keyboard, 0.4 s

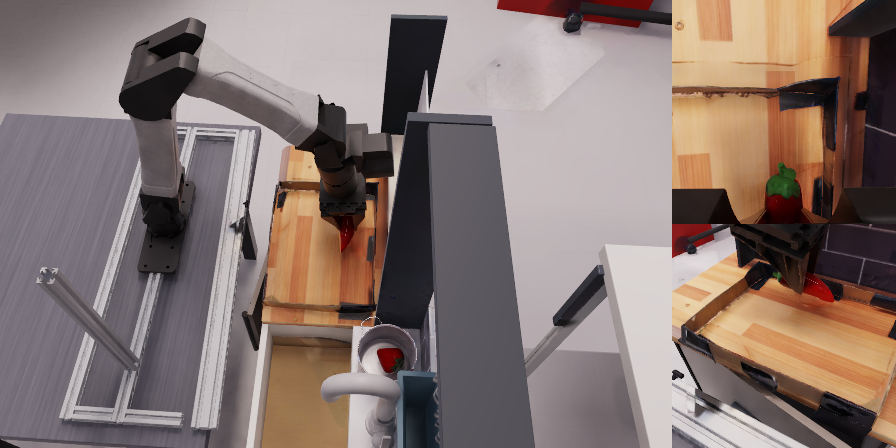R 24 888 544, 15 97 19, 99 -14 -7, 24. Camera 934, 0 85 53, 100 -1 0

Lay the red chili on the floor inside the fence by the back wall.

> d4 f15 x24
